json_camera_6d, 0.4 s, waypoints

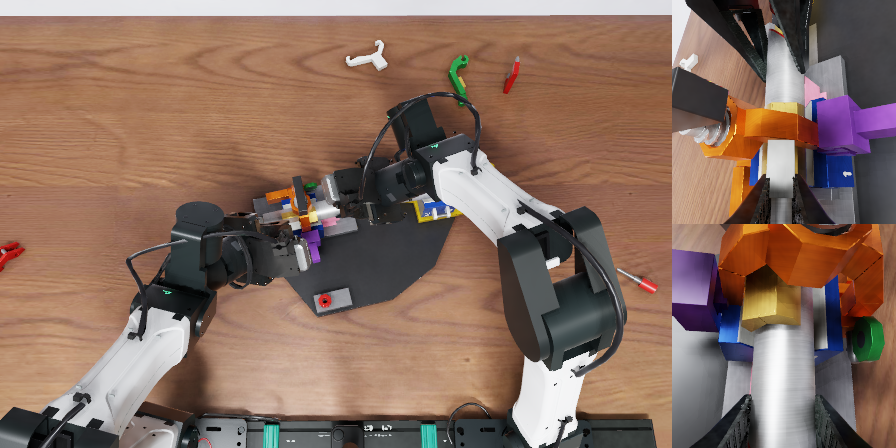R 9 -30 897, -72 26 64, -23 -96 14, 30. L -81 6 847, 58 -37 73, 19 93 32, 12. Camera 908, 0 -32 -95
{"right": {"position": [0.009, -0.030, 0.897], "rotation": [-0.656, 0.043, -0.754, -0.226, -0.964, 0.141], "gripper": 0.030}, "left": {"position": [-0.081, 0.006, 0.847], "rotation": [0.795, 0.047, -0.605, 0.187, 0.929, 0.318], "gripper": 0.012}}

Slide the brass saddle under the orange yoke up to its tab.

{"right": {"position": [0.009, -0.030, 0.897], "rotation": [-0.655, 0.046, -0.754, -0.227, -0.964, 0.139], "gripper": 0.000}, "left": {"position": [-0.099, 0.007, 0.842], "rotation": [0.774, -0.034, -0.632, 0.193, 0.964, 0.184], "gripper": 0.000}}
